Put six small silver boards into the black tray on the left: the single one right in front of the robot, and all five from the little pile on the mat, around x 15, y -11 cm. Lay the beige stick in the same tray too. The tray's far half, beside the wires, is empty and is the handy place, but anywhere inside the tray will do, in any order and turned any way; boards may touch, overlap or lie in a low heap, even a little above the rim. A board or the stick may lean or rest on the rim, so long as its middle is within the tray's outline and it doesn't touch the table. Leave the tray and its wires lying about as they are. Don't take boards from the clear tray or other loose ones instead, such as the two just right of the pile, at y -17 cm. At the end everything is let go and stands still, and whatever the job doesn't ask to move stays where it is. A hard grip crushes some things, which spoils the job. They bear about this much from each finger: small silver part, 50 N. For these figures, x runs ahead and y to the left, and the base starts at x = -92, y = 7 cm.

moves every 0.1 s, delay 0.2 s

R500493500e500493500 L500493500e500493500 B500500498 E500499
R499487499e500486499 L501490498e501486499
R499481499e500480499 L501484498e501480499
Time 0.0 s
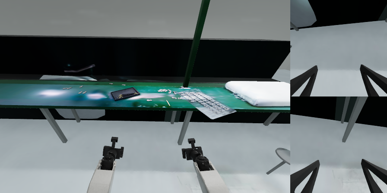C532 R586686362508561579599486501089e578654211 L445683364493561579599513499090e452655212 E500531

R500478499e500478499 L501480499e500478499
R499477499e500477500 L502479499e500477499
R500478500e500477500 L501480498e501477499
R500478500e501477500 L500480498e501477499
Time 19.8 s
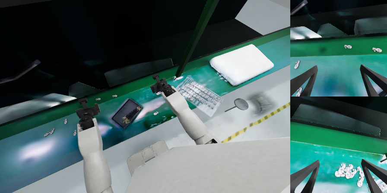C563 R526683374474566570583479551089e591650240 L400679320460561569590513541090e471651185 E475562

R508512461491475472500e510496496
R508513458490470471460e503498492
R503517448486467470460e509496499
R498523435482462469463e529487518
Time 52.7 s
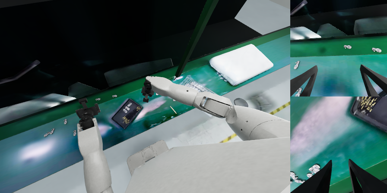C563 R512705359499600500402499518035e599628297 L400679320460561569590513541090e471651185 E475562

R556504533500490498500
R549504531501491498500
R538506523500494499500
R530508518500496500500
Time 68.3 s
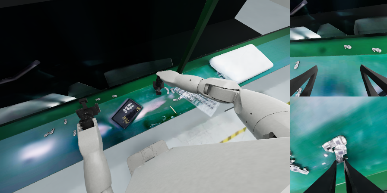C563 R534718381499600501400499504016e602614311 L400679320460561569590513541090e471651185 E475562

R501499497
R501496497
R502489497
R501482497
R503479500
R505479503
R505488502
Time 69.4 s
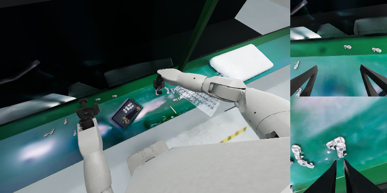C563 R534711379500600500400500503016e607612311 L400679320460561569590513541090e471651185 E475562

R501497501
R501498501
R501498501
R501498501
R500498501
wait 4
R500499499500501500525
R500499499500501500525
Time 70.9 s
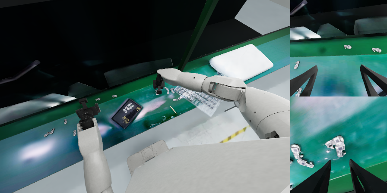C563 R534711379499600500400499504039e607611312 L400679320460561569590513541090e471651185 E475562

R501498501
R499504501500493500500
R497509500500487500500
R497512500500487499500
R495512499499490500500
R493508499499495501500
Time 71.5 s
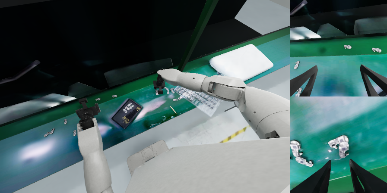C563 R535713380500600501400500493039e606611312 L400679320460561569590513541090e471651185 E475562

R496505500e494494506
R498504500e496493506
R499501503
R498499504
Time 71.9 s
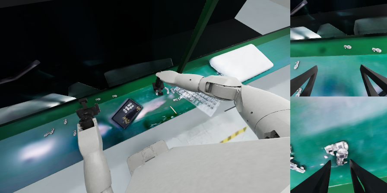C563 R533718378500600499401500486039e603611313 L400679320460561569590513541090e471651185 E475562

R498501502
R498502500
R497502500
R498501500500499500495e497494505
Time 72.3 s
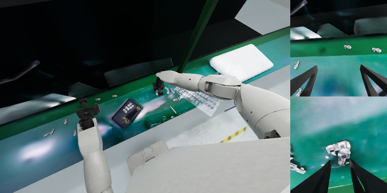C563 R534719379500600499401500487039e602611314 L400679320460561569590513541090e471651185 E475562

R498501500501499500495e498494505
R498500501501500501490
R499499499500500500490
R499499499500500500490
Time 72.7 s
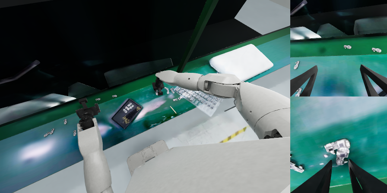C563 R533719380500600500401500486033e602609315 L400679320460561569590513541090e471651185 E475562

R498499499500500500490
R500499499500500500491
R499499499500500500495
R500499499500500500495
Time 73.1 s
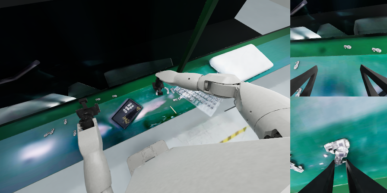C563 R533719380500600501401500486024e602609315 L400679320460561569590513541090e471651185 E475562

R500497499500500500495
R500494500500500500505
R499486500
R500480500
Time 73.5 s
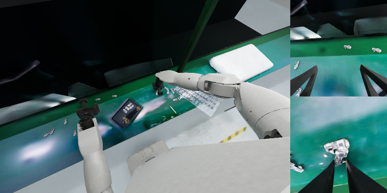C563 R533719380500600501401500486024e602609315 L400679320460561569590513541090e471651185 E475562

R502477503
R503479503e511484507
R500485504e506487507
R499489505
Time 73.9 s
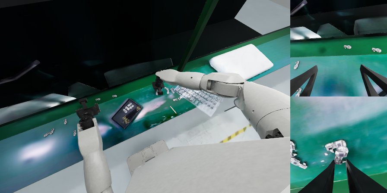C563 R533714378500600499401500486024e605607316 L400679320460561569590513541090e471651185 E475562

R499494504
R501498501
R500498500
R500498500
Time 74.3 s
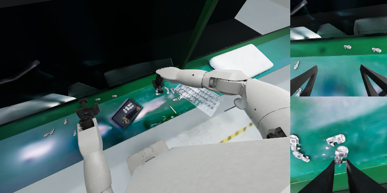C563 R532710380499600501401499486024e606605318 L400679320460561569590513541090e471651185 E475562

R500498500
R499498500
hold
R500498501
R500498501
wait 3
R495494497500501500500
R489489493500502500500
R476488483499506501500
R468488479500509501500
R457490470500512501500
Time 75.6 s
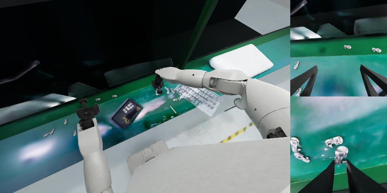C563 R530708378501600500401501489024e606605317 L400679320460561569590513541090e471651185 E475562

R447493461499513501500
R439496454498514502500
R436497454499515502500
R437498455499515501500
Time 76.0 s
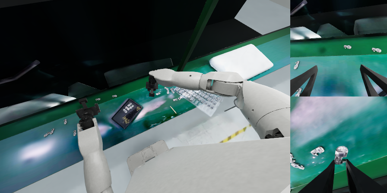C563 R515704368501600501400501508024e601608316 L400679320460561569590513541090e471651185 E475562

R438499455499515501500
R437501454499515501500
R437502454499516501500
R437506453499516501500
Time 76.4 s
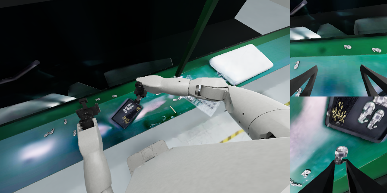C563 R492704352500600501405500532024e588616313 L400679320460561569590513541090e471651185 E475562

R438508454499516501500
R444512458499513500500
R448515462499511500500
R460518471499506501500e461513475
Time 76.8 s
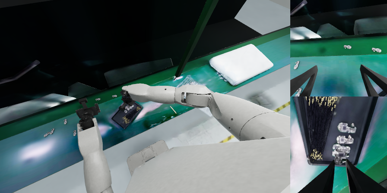C563 R469707335500600501415499553024e570623306 L400679320460561569590513541090e471651185 E475562

R470520477e468510477
R484519485
R495516494
R499508499501500499514
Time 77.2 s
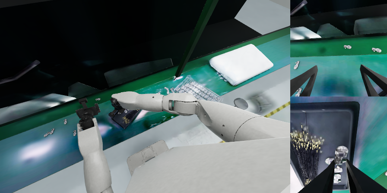C563 R454714324499600500419499559024e556628298 L400679320460561569590513541090e471651185 E475562

R500502501501500500507
hold
hold
hold
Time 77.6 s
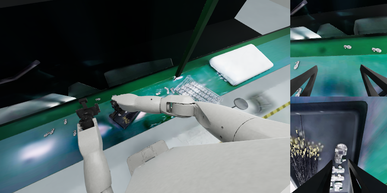C563 R454718323500600500420500560032e554629296 L400679320460561569590513541090e471651185 E475562

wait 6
R502491501
R505484502
R517480509500501499500
R528478518500503499500
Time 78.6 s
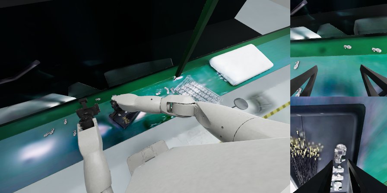C563 R454716323499600500419499559031e555629296 L400679320460561569590513541090e471651185 E475562

R543479528500507499500
R553482533500509500500
R561488535500511499507
R565492536500512499507
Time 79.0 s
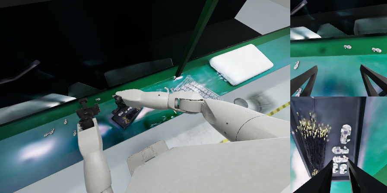C563 R464708329499600500422499563031e566627301 L400679320460561569590513541090e471651185 E475562

R567497532500511499505
R567499532500511499500
R566500532500511499500
R565500534500511499500
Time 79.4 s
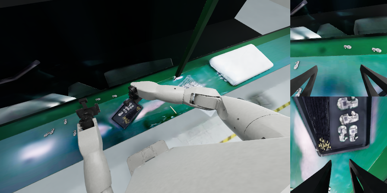C563 R487704344499600500433499574037e586624305 L400679320460561569590513541090e471651185 E475562

R564502533500511499500
R564505532500511499500
R560508529499510499500
R556510526499510498500
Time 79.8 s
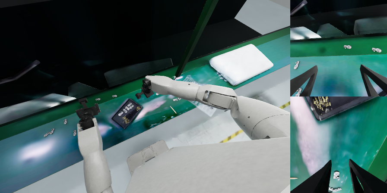C563 R514704359498600501447498585038e603620304 L400679320460561569590513541090e471651185 E475562

R545510521499507499500
R535511516500505499500
R521511509
R511510503
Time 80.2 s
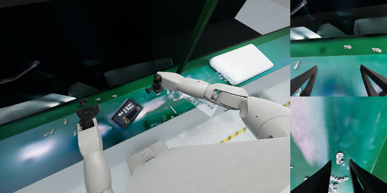C563 R531707369500600501456499590038e611618304 L400679320460561569590513541090e471651185 E475562

R504505500
hold
hold
hold
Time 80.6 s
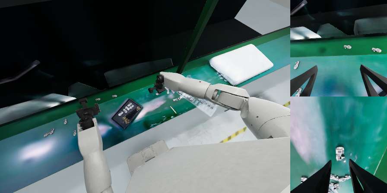C563 R536710371501600501457499590038e612618303 L400679320460561569590513541090e471651185 E475562

hold
R498506498499499501500
R496511497499497501500
R497514496
R497513497
R499511497
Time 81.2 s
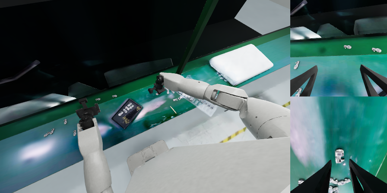C563 R535713371499600500456499590038e610619303 L400679320460561569590513541090e471651185 E475562

R500509498
R500506499
R501505500
R501504500
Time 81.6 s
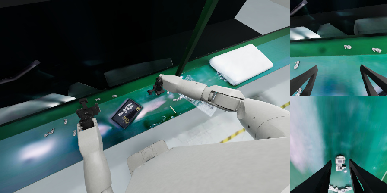C563 R534717370499600500455500589038e608621302 L400679320460561569590513541090e471651185 E475562

R501504500
R501502499500499499495
R501501499500499499495
R500501500501499500490
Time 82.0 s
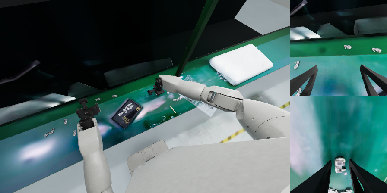C563 R534719370499600500455500589037e607621302 L400679320460561569590513541090e471651185 E475562

R500501501501499500490
R500501501501499500490
R499501503502500500490
R499501504503500501491
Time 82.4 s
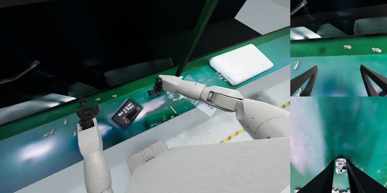C563 R535719369500600498455502589025e607621302 L400679320460561569590513541090e471651185 E475562

R499500504503499501492
R499500504503499500495
R500501504503500500495
R500497504503500500505
